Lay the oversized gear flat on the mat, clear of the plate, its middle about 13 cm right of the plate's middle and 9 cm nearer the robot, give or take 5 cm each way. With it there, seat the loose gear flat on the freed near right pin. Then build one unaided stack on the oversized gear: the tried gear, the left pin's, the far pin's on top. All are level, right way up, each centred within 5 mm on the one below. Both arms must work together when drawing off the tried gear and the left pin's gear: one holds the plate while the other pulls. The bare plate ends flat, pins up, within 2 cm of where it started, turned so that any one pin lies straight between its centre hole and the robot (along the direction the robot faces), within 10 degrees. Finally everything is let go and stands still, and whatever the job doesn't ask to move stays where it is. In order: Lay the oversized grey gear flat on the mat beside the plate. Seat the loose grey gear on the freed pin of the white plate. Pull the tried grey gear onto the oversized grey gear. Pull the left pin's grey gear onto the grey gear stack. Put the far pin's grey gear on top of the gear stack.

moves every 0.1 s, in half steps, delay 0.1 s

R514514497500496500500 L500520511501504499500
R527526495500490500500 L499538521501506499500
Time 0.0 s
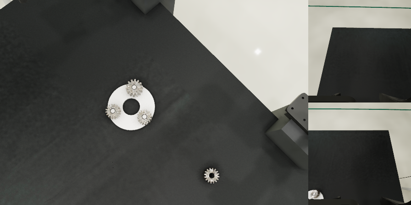C578 R432631327446569452432497573074 L546628207445567450431498572073

R544546492501486499500 L501566534503510494500
R559570493504482496500 L503594547505514491500
R563582491508480494500 L503606549507516490500
R563584491508478494500 L503604547507516490500
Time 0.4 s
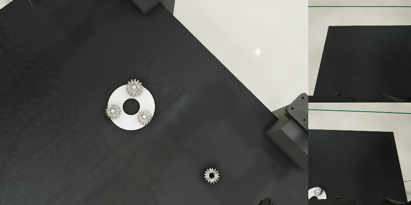C578 R438635326448568448427497569074 L546636212444567452434498575073

R559580490506478497500 L498596545504516493500
R559578490504478498500 L496590545503518494500
R545560493504482498500 L497570535501514496500
R546560492504482498500 L498570534501514496500
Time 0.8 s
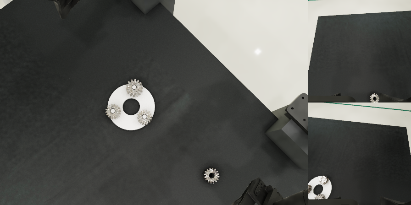C578 R447645325455569444421497561074 L547649219444571458439499580073

R548562490504480498500 L498576537501514496500
R561576491506476497500 L501592545503516494500
R548566499506482497500 L504578540504514493500
R548566496506482497500 L504576537503514494500
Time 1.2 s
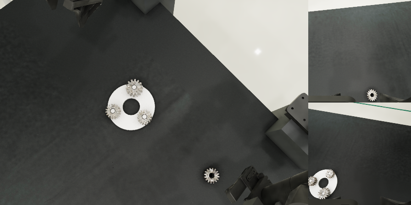C578 R455652323461570440415497553074 L546660225442573463445499583073

R552566494504482498500 L500576535501514496500
R562576493504478498500 L503594547504516493500
R547566500506484497500 L507582539504514490500
R547566500506486497500 L507586537504514490500
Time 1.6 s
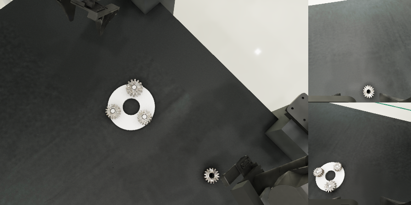C578 R464660321468571437410497543074 L546669230441573467450499587073

R549566494504484498500 L505590535503514491500
R564578494504480498500 L510604542504516490500
R564586500506482497500 L512602536504512490500
R559588501507484498500 L511592527504508493500
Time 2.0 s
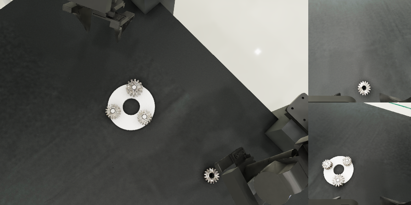C578 R473668319476571433405498532074 L546680235441576472456499590073

R557586498507486498500 L506578517
R555590494507484498500 L505568513
R552590492507484498500 L506562511
R546586492506484500500 L507556510
